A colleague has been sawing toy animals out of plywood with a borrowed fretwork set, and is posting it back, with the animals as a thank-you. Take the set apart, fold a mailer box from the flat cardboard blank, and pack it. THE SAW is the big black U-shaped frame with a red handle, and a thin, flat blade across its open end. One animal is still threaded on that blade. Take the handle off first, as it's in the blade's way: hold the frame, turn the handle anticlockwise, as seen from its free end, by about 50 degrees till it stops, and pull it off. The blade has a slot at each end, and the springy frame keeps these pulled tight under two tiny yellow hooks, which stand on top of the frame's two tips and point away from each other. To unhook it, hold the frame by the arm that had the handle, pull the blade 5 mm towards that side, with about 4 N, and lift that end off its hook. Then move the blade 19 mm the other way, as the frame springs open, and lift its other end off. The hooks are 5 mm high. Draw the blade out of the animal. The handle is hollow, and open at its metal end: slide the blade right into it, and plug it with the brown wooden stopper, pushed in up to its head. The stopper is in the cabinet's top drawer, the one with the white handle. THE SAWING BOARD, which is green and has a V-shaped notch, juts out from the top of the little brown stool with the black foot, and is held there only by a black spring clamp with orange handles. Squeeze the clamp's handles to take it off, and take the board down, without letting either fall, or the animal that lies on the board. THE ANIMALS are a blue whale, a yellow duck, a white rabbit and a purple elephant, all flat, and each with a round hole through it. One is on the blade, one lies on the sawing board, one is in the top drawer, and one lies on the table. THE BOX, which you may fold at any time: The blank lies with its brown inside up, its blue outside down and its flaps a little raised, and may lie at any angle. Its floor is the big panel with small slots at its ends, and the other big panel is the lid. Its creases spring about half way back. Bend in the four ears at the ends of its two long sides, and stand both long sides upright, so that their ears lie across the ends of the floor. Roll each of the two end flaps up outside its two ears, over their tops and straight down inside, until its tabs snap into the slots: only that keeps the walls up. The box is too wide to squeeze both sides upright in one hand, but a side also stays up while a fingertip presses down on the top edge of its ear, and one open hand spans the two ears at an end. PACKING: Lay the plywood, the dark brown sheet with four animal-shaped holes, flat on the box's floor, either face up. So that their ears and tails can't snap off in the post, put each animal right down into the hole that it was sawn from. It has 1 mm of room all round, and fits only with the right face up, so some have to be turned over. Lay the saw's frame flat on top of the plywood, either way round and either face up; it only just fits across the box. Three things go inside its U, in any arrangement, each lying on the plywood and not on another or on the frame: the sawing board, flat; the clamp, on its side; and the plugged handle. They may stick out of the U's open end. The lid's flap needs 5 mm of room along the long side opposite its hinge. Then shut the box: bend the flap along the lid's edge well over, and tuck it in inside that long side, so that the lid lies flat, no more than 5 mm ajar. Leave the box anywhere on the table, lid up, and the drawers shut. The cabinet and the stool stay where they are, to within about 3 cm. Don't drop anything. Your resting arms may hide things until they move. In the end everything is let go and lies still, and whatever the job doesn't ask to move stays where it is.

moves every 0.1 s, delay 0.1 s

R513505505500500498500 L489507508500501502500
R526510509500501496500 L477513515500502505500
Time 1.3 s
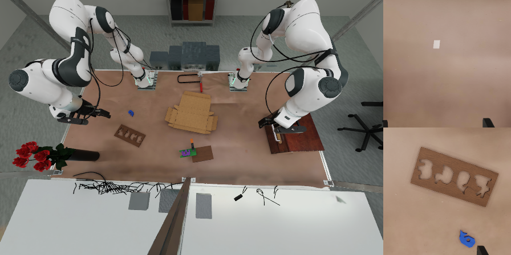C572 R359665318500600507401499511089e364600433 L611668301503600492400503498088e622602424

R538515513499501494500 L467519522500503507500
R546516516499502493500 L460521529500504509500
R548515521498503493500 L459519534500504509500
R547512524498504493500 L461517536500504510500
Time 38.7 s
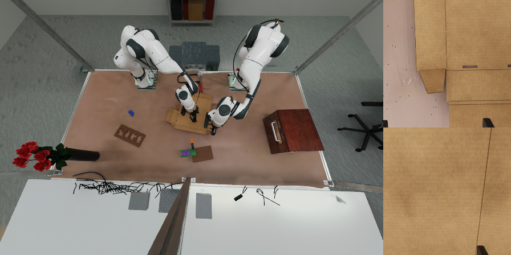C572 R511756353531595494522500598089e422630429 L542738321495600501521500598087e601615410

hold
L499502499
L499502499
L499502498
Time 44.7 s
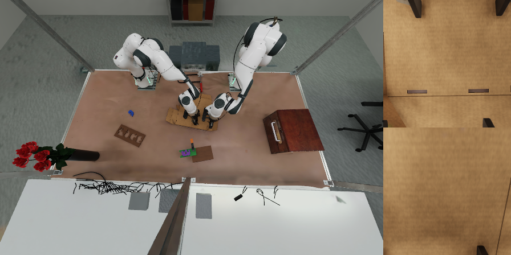C572 R514770352530595494522499598089e426641424 L540757341495600499521502598088e599615412

R500520500 L502509515
R500520500 L501508512
R500520500 L501507510
R500520500 L500506509
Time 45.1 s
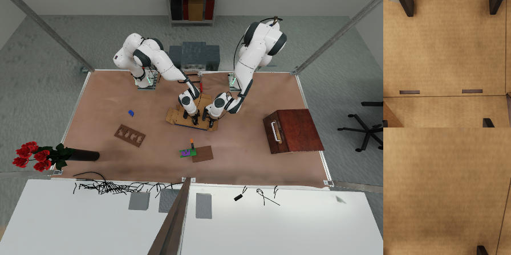C572 R514770352530595494522499598089e426641424 L541758343495600500521501598088e599614413

R500520500 L500506508
R500520500 L500505508
R500520500 L500505507
R500520500 L500503504
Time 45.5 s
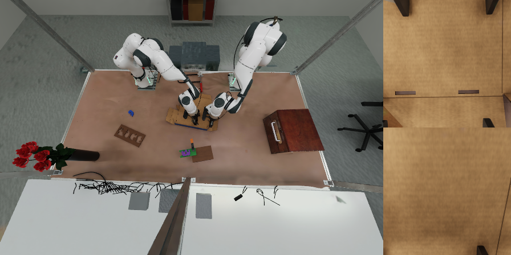C572 R514770352530595494522499598089e426641424 L541758344495600500521501598088e599614413

R500520500 L500502501
R500520500
R500520500 L500500498
R500520500 L500500498
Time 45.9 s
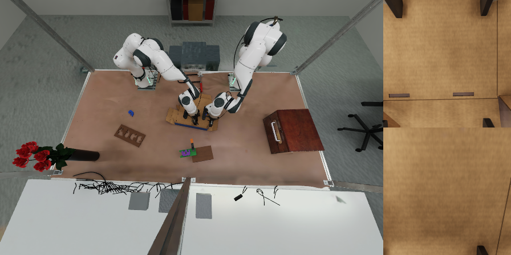C572 R514770352530595494522499598089e426641424 L541759345495600501521500598088e599614413

R500520500 L500500498
R500520500 L500500498
R500520500 L500501498
R500520500
R500520500
R500520500
R500520500
R500520500
R500520500
R500520500
R500520500
R500520500
R500520500
R500520500
R500520500
R500505500
R500490500
R500489500
R499474500
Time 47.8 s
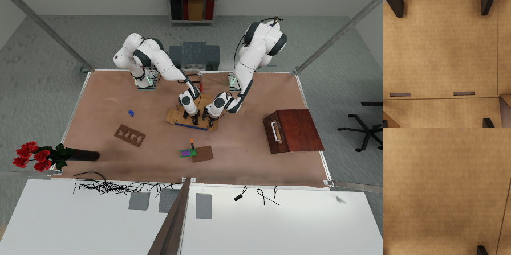C572 R515770352531595494522500598089e426641424 L541759345495600501521500598088e599614412

R498461501
R496463503
R494458502
R491457501
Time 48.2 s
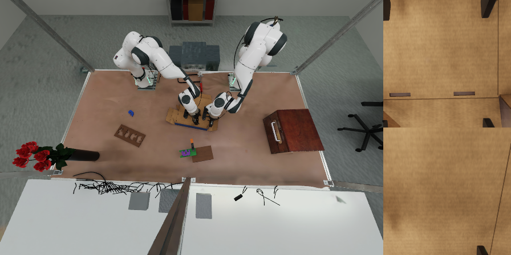C572 R517760350533594493521499598089e425637425 L541759345495600501521500598088e599614412

R484466488500500503467
R480475476500501503467
R480485476501501502468
R482494469501501502484
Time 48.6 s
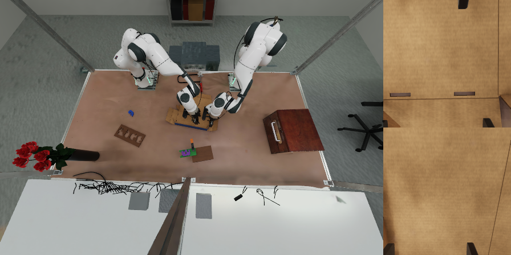C572 R513752344531595493521500598057e422634425 L541759345495600501521500598088e599614412

R484499464
R486501458
R490511462
R494521467
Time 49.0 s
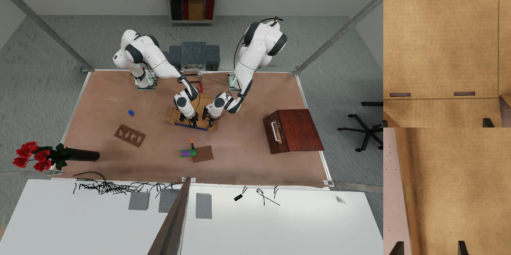C572 R508750335531595493523499597056e420634421 L541759345495600501521500598088e599614412

R500532480
R505538491
R508530498
R510519499
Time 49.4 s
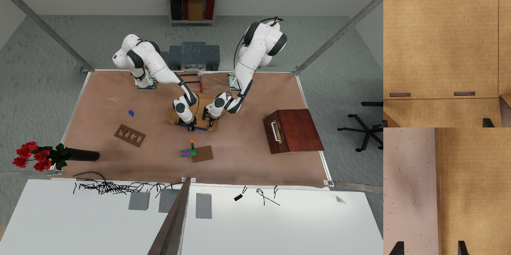C572 R505758329529596494523499597056e421640417 L541759345495600501521500598088e599614412

R509508499499499498460
R508502499499499498460
R507500501499499498460
R506500502499499498461
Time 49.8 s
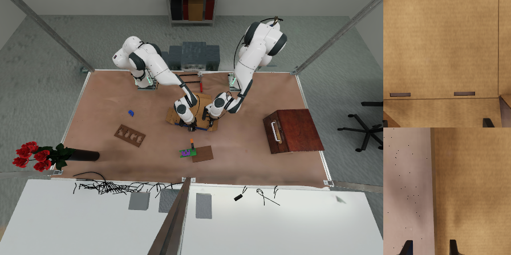C572 R506760329529596494522499597024e422643416 L541759345495600501521500598088e599614412

R506501502499499498476 L500489500
R505501502499499498487 L501477500
R504501501 L504469508
R504501501 L508461517
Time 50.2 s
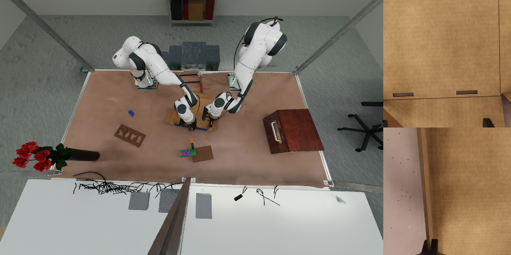C572 R507760330529595494522499598004e422643416 L540758344495600500521501598088e599614413

R503504501 L514459532
R503506501 L519461543
R502508501 L522468548
R501509500 L523473548
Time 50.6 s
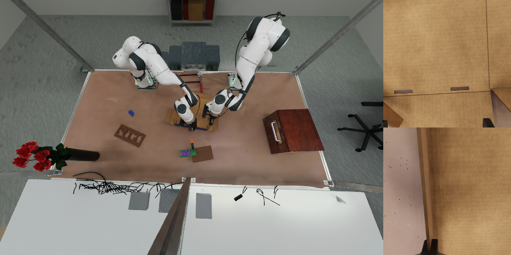C572 R507760330530595494521500598004e422643417 L542751349495600500523501597088e602610418

R501509501 L521477544
R501510501 L518480539
R501511501 L515481533500497502500
R501511501 L512483529500497502500
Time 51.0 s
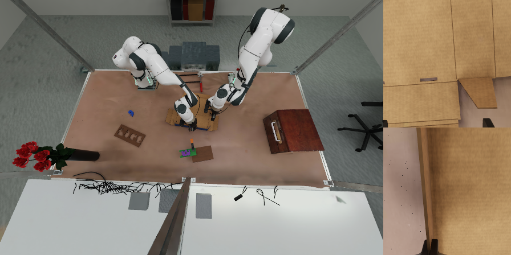C572 R508760330530595494521500598004e422643417 L546749357497600501524500597088e605605424

R501512501 L511484525500497502500
R501512501 L510484523500497502500
R501513501 L509484522500497502500
R500516501 L508485519500497502500
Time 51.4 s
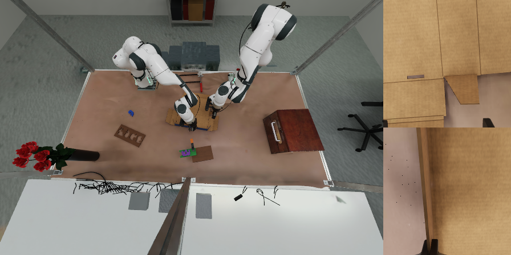C572 R508760330530595493521500598004e422643417 L548748361497600501524500597088e606603427

R500519501 L506486516500497502500
R500519501 L505486513500497502500
R500519501 L505487512500497502500
R500519502 L505487512500497502500
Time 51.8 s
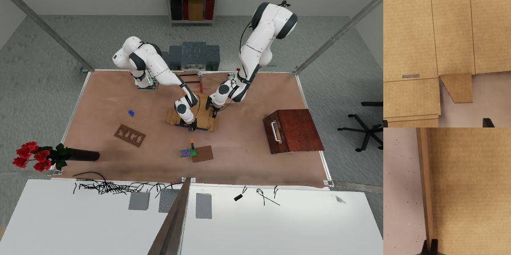C572 R508760329530595493521500598004e422643416 L548747362497600501524500597088e607603429

R500519502 L505487512500497502500
R500519502 L504487510
R500519502 L503488506
R500519502 L502490502
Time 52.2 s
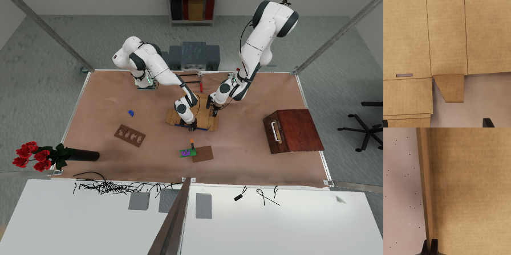C572 R508760329531595493521500598004e422643416 L549745365495600501521500598088e608601432

R500519502 L500495500
R500519502 L499499498
R500519502 L498502498
R500519502 L498504498
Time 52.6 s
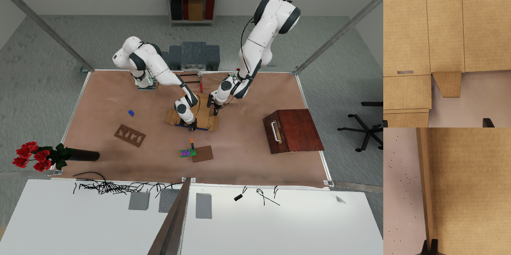C572 R508760329531595493521500598004e422643416 L550743366495600500521501598088e610600434

R500519502 L498504498
R500519502 L498504498
R500519502 L498504498
R500519502 L498503498
R500519502 L498503498
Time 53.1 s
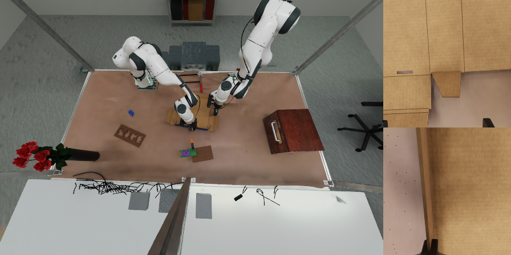C572 R508760329531595493521500598004e422643416 L550743366495600500521501598088e609600434

R500519502 L497502497
R500519502 L497501497
R500519502 L497500497
R500519502 L498499498
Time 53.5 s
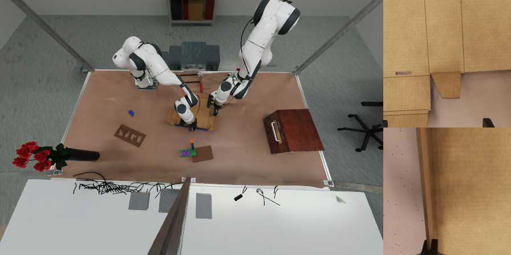C572 R508760329531595493521500598004e422643416 L550744366495600501521501598088e609601433

R500519502
R500519502
R500519502
R499519502
R500520502 L496514502
R500522502 L491528504500498500500
R500523502 L490531504
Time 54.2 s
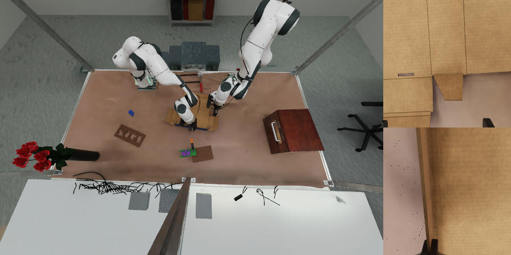C572 R508760329531595493521500598004e422643416 L549745365494600500522501598088e608602431

R500525502 L490537505500497499500
R500527502 L490538504500497499500
R500529502 L492534501499497498500
R499531502 L494531499499498498500
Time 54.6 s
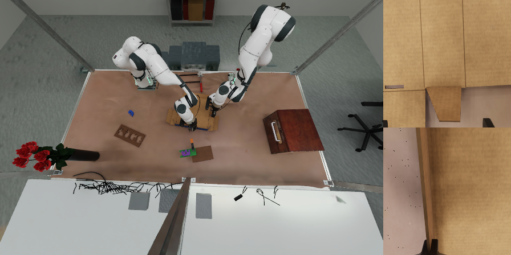C572 R508760329531595493521500598004e422643416 L546756367493600502520499598088e604605425

R499533502 L497521498498498498500
R499534502 L499512497498499498500
R499536503 L501504497497499498500
R499538503 L501500497497499497500
